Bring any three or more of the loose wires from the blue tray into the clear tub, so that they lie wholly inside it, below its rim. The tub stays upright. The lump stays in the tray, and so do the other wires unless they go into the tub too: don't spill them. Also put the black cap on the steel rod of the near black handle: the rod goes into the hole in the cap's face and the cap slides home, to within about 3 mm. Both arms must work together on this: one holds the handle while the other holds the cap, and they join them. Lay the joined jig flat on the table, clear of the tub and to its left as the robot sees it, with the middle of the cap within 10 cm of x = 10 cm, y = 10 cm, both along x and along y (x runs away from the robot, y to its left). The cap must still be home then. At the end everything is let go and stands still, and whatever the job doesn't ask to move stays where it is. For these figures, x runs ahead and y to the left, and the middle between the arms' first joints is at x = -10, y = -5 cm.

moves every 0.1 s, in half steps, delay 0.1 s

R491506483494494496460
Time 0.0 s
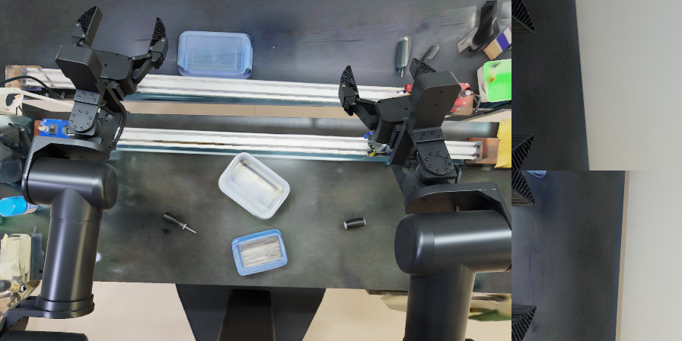C589 R549666300491555583599500511105e559632165 L439671327517528595598502482105e422633184

R479512465487486493460
R470514452485480487460e556488496
R468516444483478485460e564484499
R466518440481476485460
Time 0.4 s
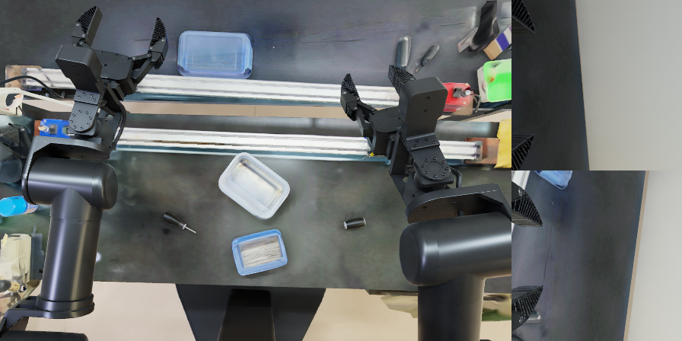C589 R545669293486563577598496521064e565630165 L439671327517528595598502482105e422633184

R466516440479476485460
R464514442481476487469
R462512447483476487483
R462516443481476485493
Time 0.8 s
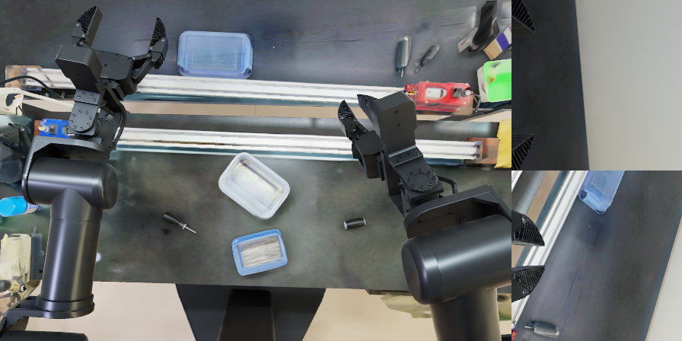C589 R539673280482575564592490538020e574628167 L439671327517528595598502482105e422633184

R462514445481474487500
R464512444481474487500
R466514444481476485500
R462514445481476487500
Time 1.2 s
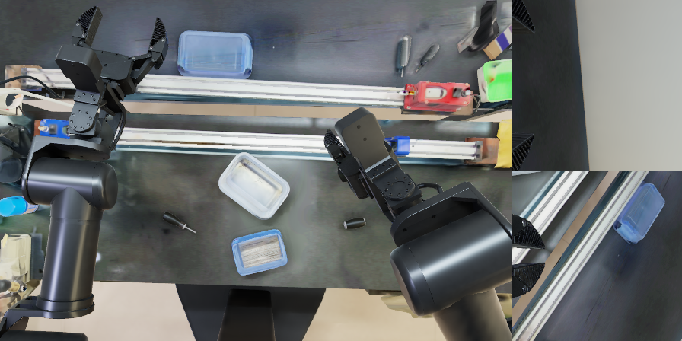C589 R532677268480585549583489555016e580626174 L439671327517528595598502482105e422633184

R470514444481478485500
R480514441478476480500e566442613
R475516432474472478500e549442621
R475518428474468478500e530448616
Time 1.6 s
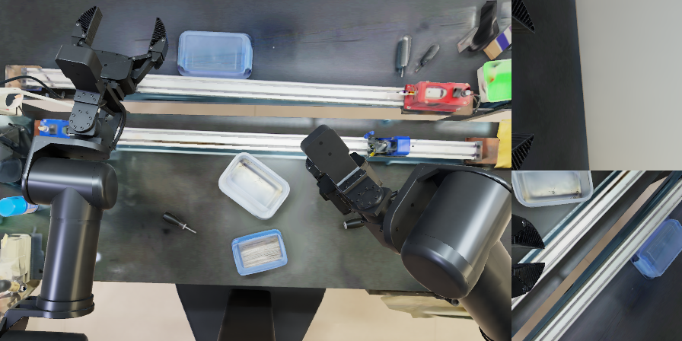C589 R524680258480591536574490567016e588620186 L439671327517528595598502482105e422633184

R477520427476466478500e512456605
R480522439482468479500e496468586
R474522446487470483500
R470520446487470487500
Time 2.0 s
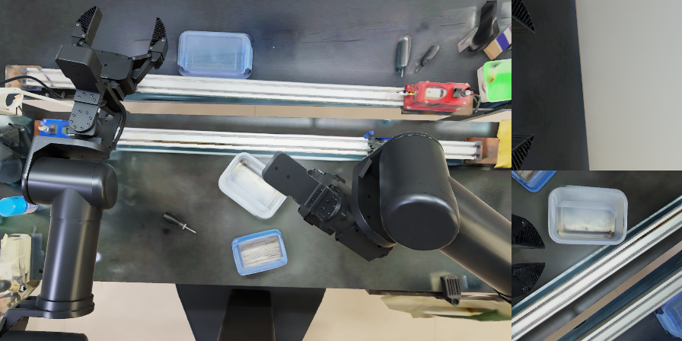C589 R518684244486597518556492582016e590613204 L439671327517528595598502482105e422633184

R468520444487468489500e474482558
R472520446491466489500
R470520446493466488500
R468522442493464490500
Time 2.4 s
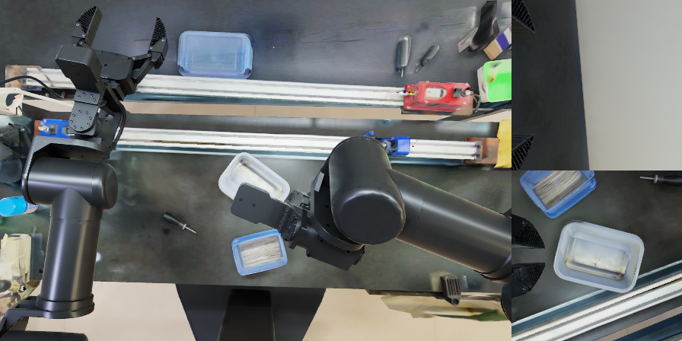C589 R512688232491599508536496593016e583611215 L439671327517528595598502482105e422633184

R470522444493462490500e456484553
R472522446495462492500e451484550
R474522452497462492500
R484512469498478494500
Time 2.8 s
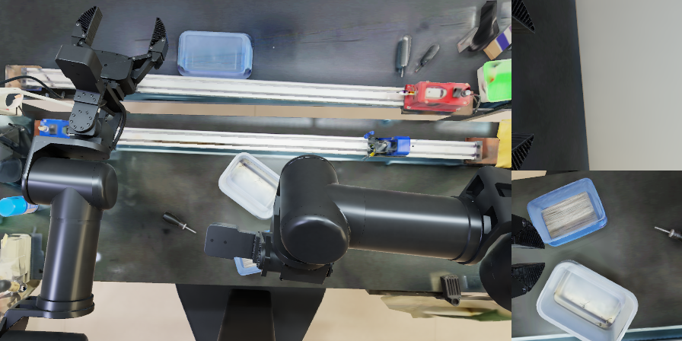C589 R506692221496600502511499599016e574609224 L439671327517528595598502482105e422633184

R484512473500480496500
R486514473500478498500e468482530
R484512467498476498500e466478535
R495506488502484498500
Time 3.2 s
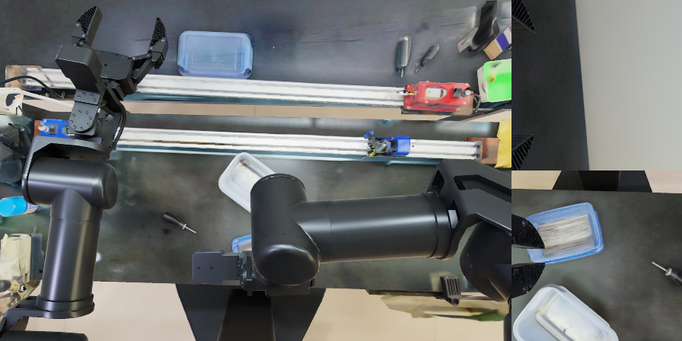C589 R502695214498600500495500600016e567608228 L439671327517528595598502482105e422633184

R493506486500488498500
R493506484500488498500e474482524
R491506485500488498500e472474530
R497506492502488498500
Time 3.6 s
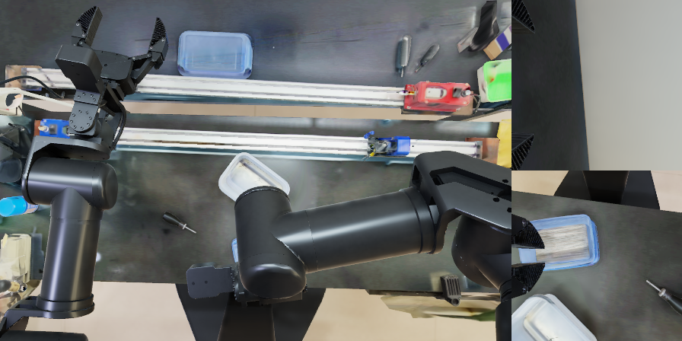C589 R500696211499600500486500599016e562605232 L439671327517528595598502482105e422633184

R495506490500490498500
R495506486500490500500e476478522
R493506488500490500500e472470526
R502502496502492498500
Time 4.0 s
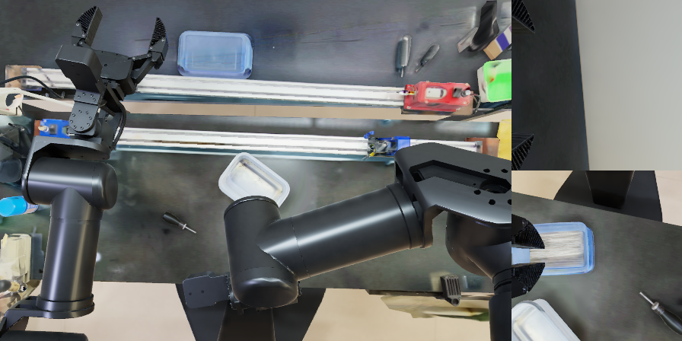C589 R498697208499600500479500598016e558602236 L439671327517528595598502482105e422633184

hold
Re494492506
Re494492506
hold
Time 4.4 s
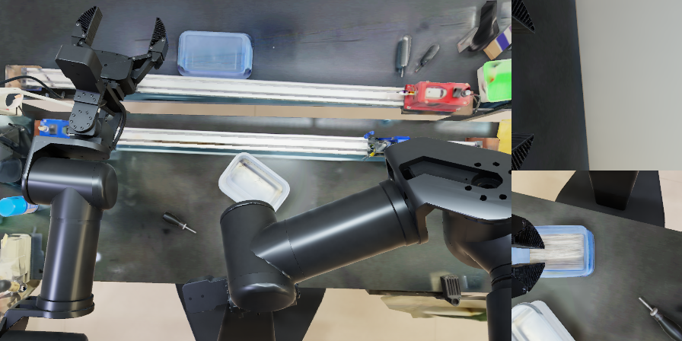C589 R499697208500600500477500597016e556600238 L439671327517528595598502482105e422633184

hold
hold
R496514494
R493528490
R493540486498498500500
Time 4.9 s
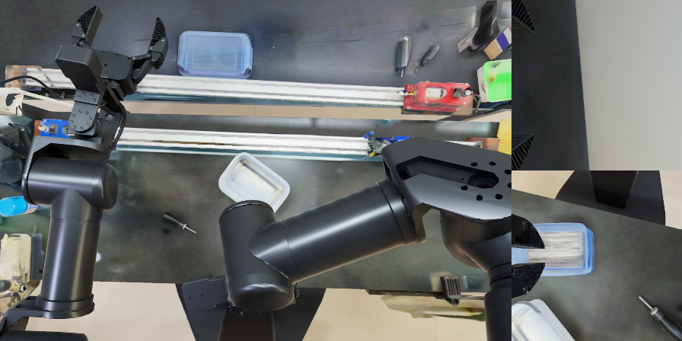C589 R498699208500600501477499597016e555600238 L439671327517528595598502482105e422633184

R495544486e480510495
R497542488e482510495
R502538494
R502530496
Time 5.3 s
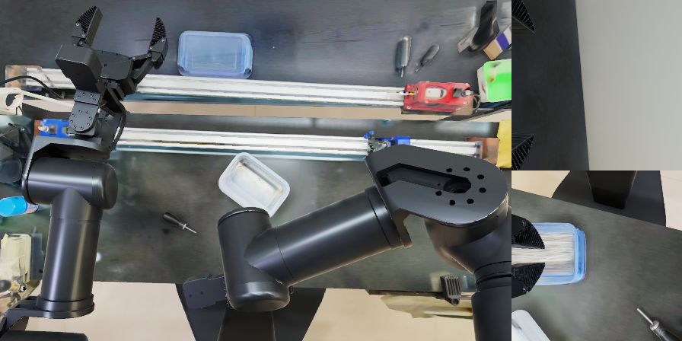C589 R497707206499600500476500597016e552602236 L439671327517528595598502482105e422633184

R502524496
R500516498
R500512498
R500508498e501512490
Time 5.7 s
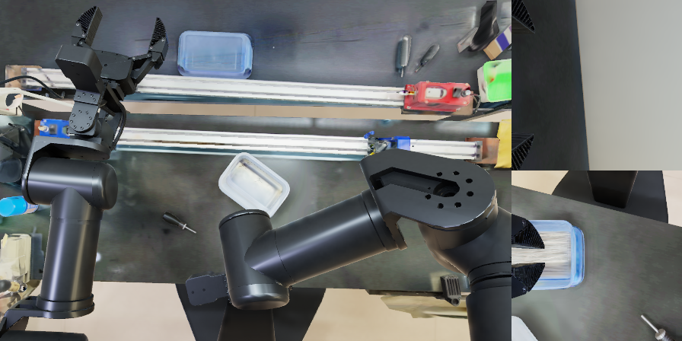C589 R497712206500600500476500597016e552604235 L439671327517528595598502482105e422633184

R500506498e503514490
R500504498500500500492
R500504500500500500492
R498504504500500500495
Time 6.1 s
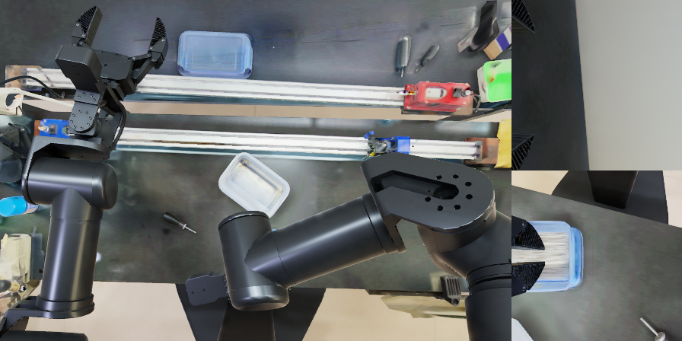C589 R497712205500600499476501597011e552605234 L439671327517528595598502482105e422633184

R499502510
R499498510
R501496510
R500494504502500500509
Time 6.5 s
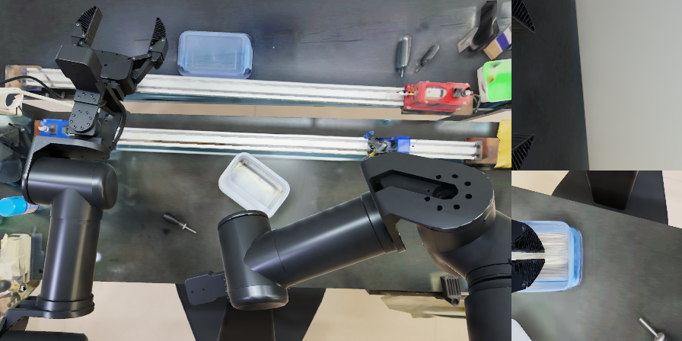C589 R497712206500600499476501597006e552605235 L439671327517528595598502482105e422633184

R502494498500500500509
R502498496500500500507
R502504498
R500508498
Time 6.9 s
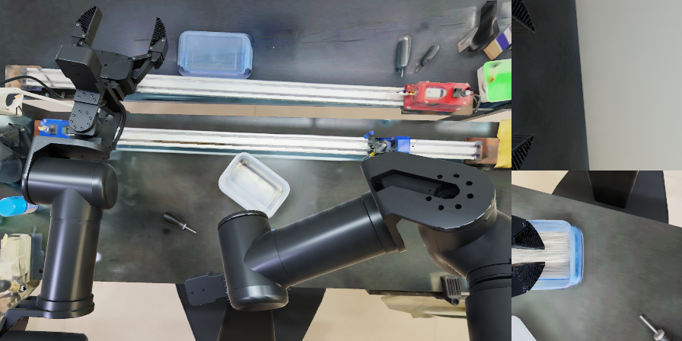C589 R497712206500600500475500597014e552605235 L439671327517528595598502482105e422633184

R500510498
R500506498500500500493
R500504498500500500493
R500504500500500500495
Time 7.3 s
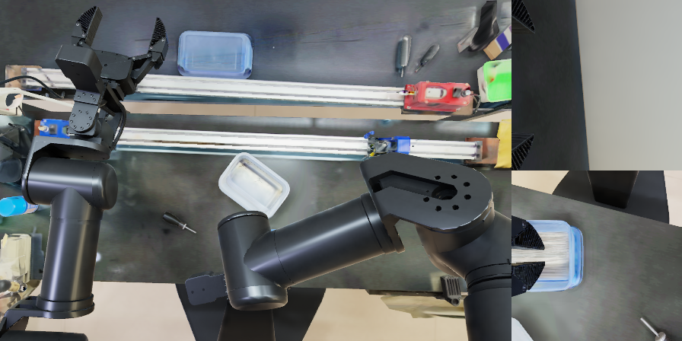C589 R497713205500600500475500597011e552605234 L439671327517528595598502482105e422633184

R500504502e506508494
R500504504e506508494
R500504502
R500502504499502510500
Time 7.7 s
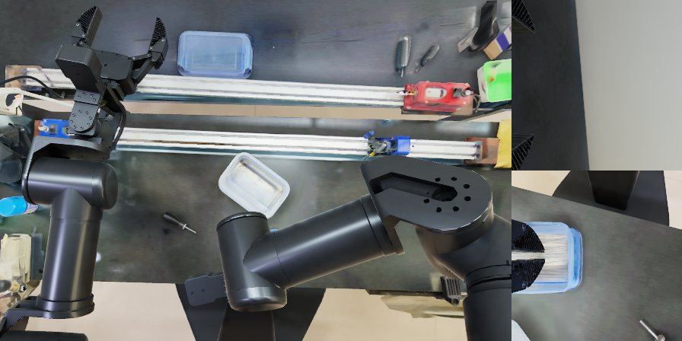C589 R497713205500600499475501597007e552606234 L439671327517528595598502482105e422633184

R500498504497502518500
R500500500500500500500
R500500500500500500500
R476500496499500508500
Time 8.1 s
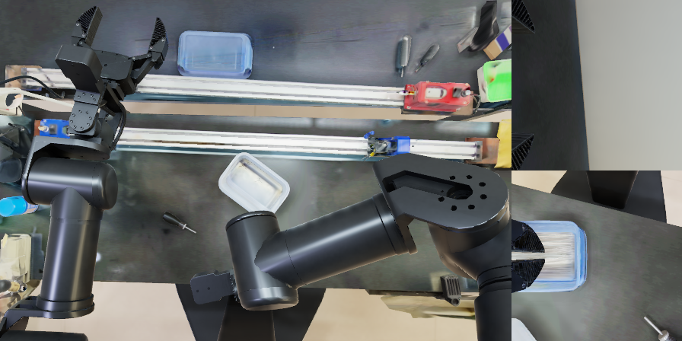C589 R496712206496600499476500597007e555605234 L439671327517528595598502482105e422633184

hold
hold
hold
R504500502498500504500
R506498502499500510500
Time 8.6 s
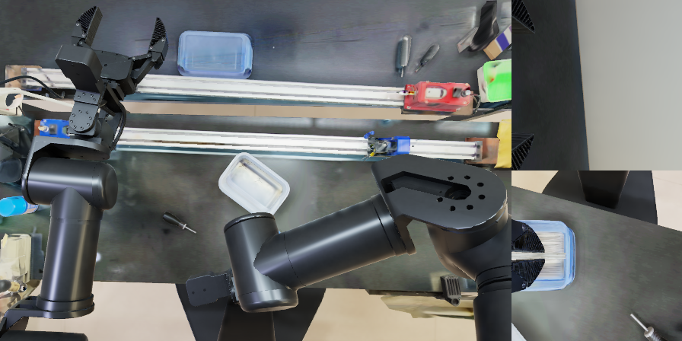C589 R494712205493600498476500597007e556605234 L439671327517528595598502482105e422633184

R510498503497500512500
R510498501495500514500
R508498503497500514500e552488494
R508498501497500514500e552490492
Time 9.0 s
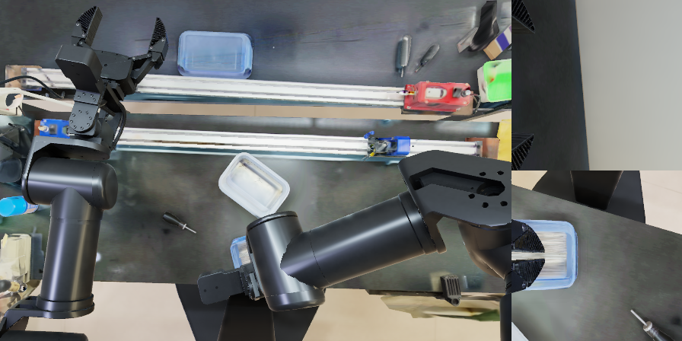C589 R495712206484599496476500597007e563602235 L439671327517528595598502482105e422633184

R506490496498500506500
R506482496500500498500
R496470500502498496500
R492462503502498494500
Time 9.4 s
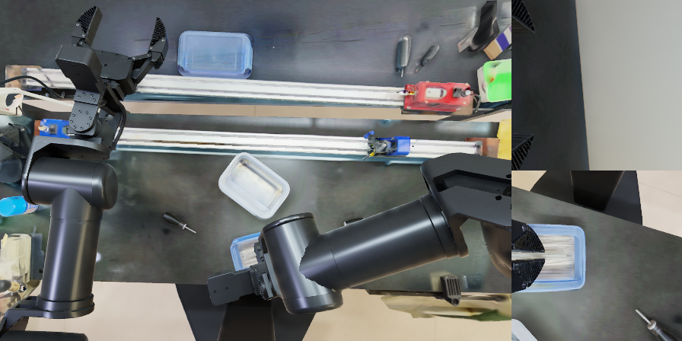C589 R498710205483598496476500597007e568601234 L439671327517528595598502482105e422633184

R490460503502500496500
R488462503502500498500e494506498
R490468501502500498500
R490472497500500498500
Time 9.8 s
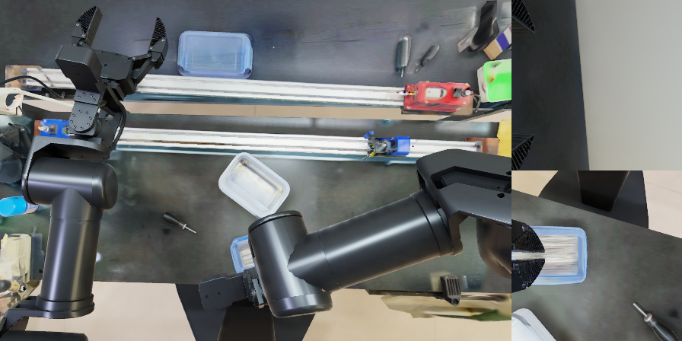C589 R498703206488599497476500597007e566601235 L439671327517528595598502482105e422633184

R490484497
R490492499
R496498498
R496498498
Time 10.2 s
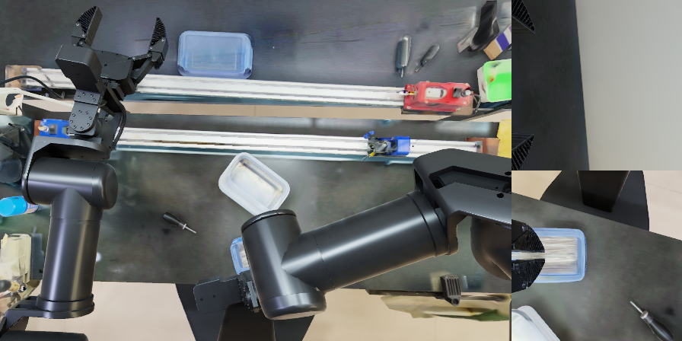C589 R497700206489599497476500597007e565601235 L439671327517528595598502482105e422633184

R496498498
R496498498
R496498500
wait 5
R499496512500508500500
R498492524500518500500
R499488540500528500500
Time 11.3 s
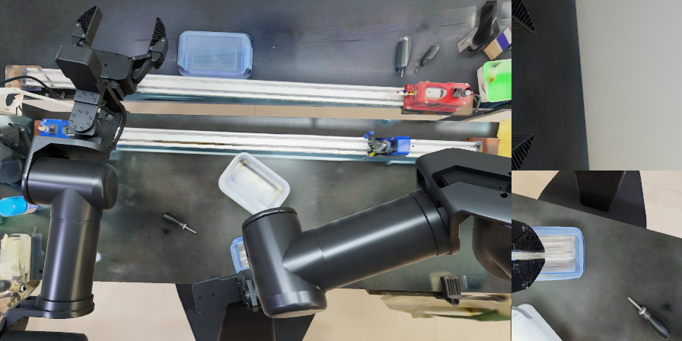C589 R496699207488599497479500598007e566601235 L439671327517528595598502482105e422633184

R499486548500534500500e518492501
R498488554500536500500e516490503
R496490560502536500500
R496494560502538500500
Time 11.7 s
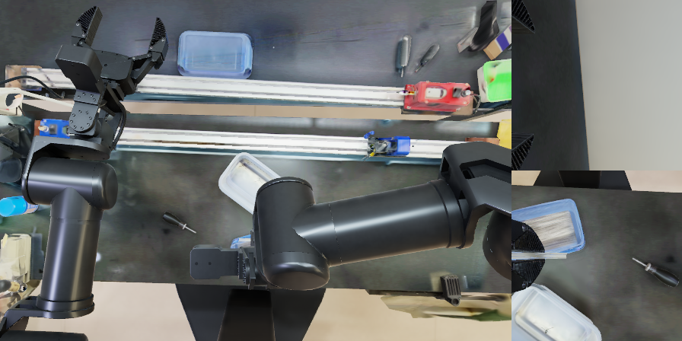C589 R496697217487599500503500600007e569600234 L439671327517528595598502482105e422633184

R498500554500538500500
R498502554500538500500
R498502554500538500500
R498502552498538500500
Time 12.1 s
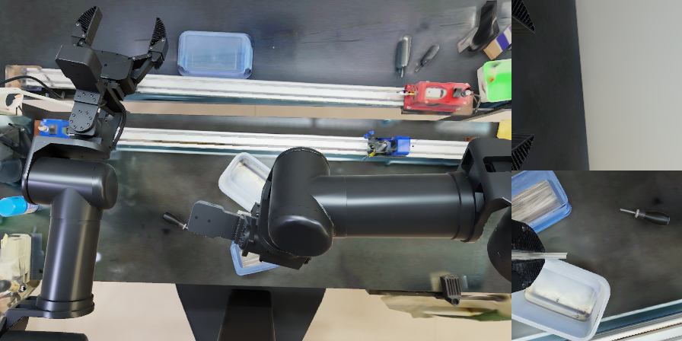C589 R495696229488599504530499595007e572601232 L439671327517528595598502482105e422633184

R500504552498538500500
R498516552500536500500
R500528550500536498500
R500542528498524498500
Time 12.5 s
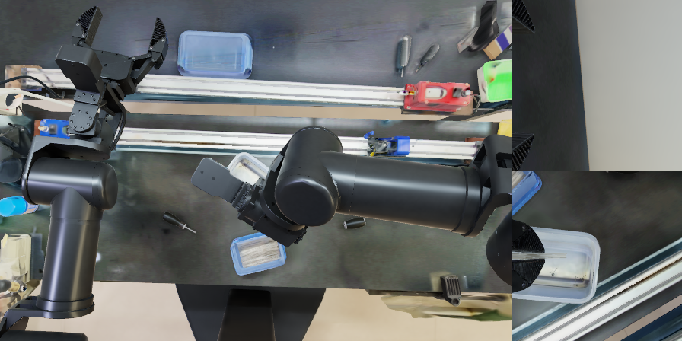C589 R495698240489599508554500584007e572602231 L439671327517528595598502482105e422633184

R497548510498510500500
R498544500
R500526496
R502520494
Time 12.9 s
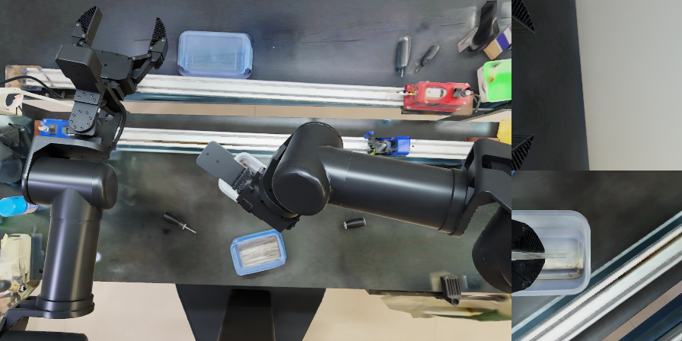C589 R494705244490599508561500580007e570605230 L439671327517528595598502482105e422633184

R500524494
R499524492
R500520494e493514488
R500518494e495514488
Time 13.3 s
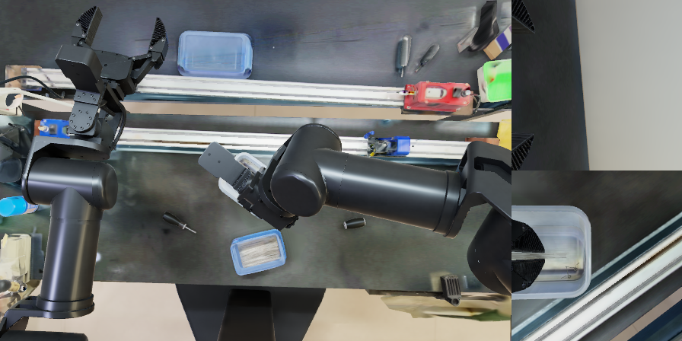C589 R495709244490599508561500580007e569606229 L439671327517528595598502482105e422633184

R497516492
R498516494
R498516496
R500510494
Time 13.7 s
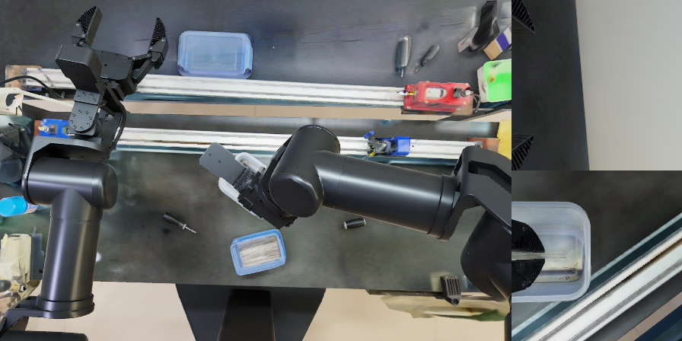C589 R494712244490599508561500579007e568608228 L439671327517528595598502482105e422633184

R500504494
R500502496
R500502494
R500502496
R500502496
hold
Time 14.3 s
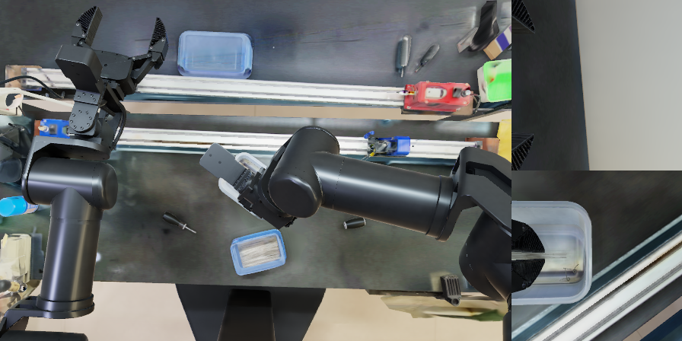C589 R494713243490599508561500580007e567608228 L439671327517528595598502482105e422633183

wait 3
R500500500500502500509 L503502480498510506500
R500500500500502500509 L505506462495520510500
R500500500500502500507 L502512442491526517493e421482468
L505512433491530519493e413476466
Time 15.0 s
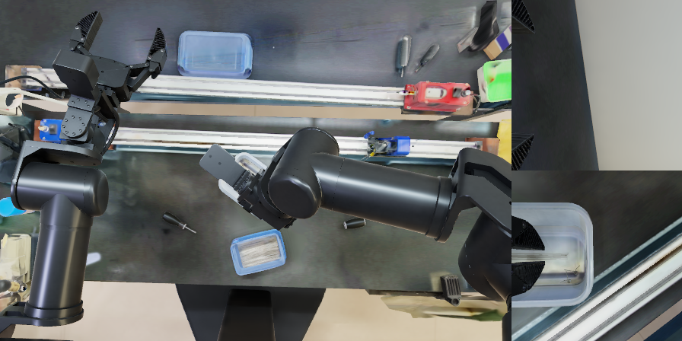C589 R494713243490599507561500579014e567608228 L439672322524531592596506473105e417632180

R500484502 L509514429491534521489
R500468500 L511514429489534519492
R500452504 L507512429491532519491
R500444506 L507512431491532519494
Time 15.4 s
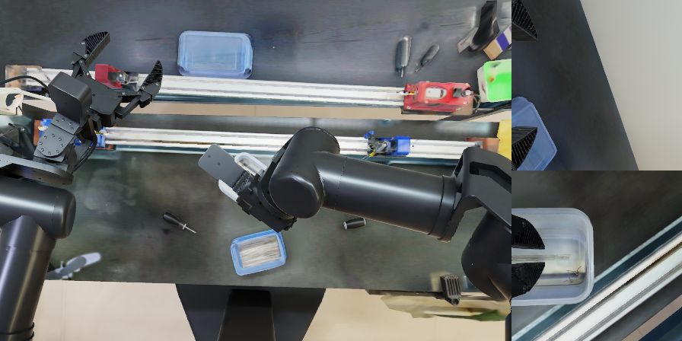C589 R494709242490599507561500579015e569608228 L441674309540541582585516450094e401626174

R502442506502498502500 L509514429491532519492
R506442504502496502500 L507512431491532519494
R522448496502490502500 L507514429489534519492
R534456494502484504500 L507512429491532519494
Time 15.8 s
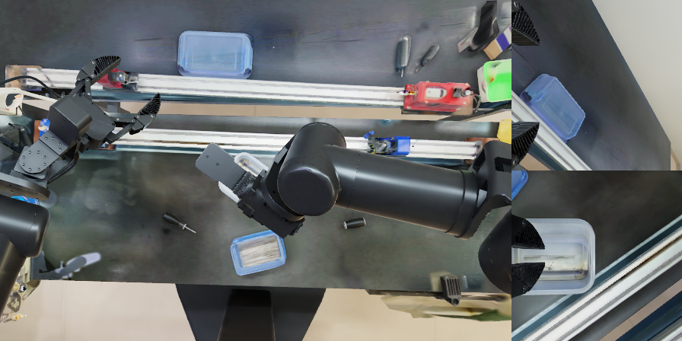C589 R495698242489599507560501580015e573604229 L443676295552552568569522431085e390619171

R547474487502478506508 L505512429491532519492
R551486486504476506508e560484476 L509514427491534519494
R557494480502476506510e560484472 L507512431491532519492
R552498474501476508506 L507512429491532519494
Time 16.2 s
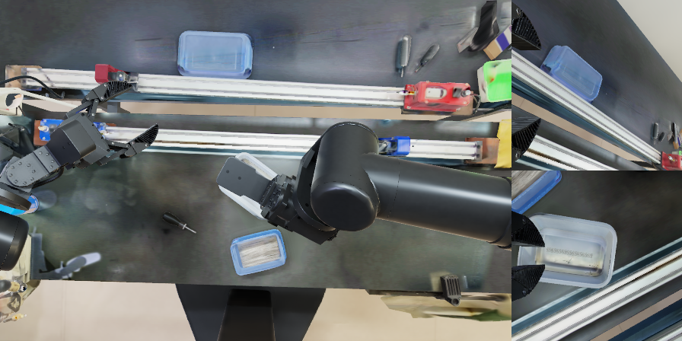C589 R504693239484598507546501589022e584599227 L444678281558563552547525416077e380611171

R556500476502476506507 L507512429491534519491
R556500476502474504505 L507512429491534519494
R556500476502474506508 L507512429491532519492
R556500476502476506506 L507514427489532519494
